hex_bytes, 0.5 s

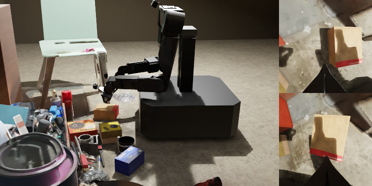R -190 748 2070, -40 88 -27, 0 30 96, 0. L -230 755 1910, -32 89 34, 22 -28 93, 0. Base. Camera 926, 0 34 94, 100 0 0

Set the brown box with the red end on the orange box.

800800800800800800FFF800800800800800800FFF799703770
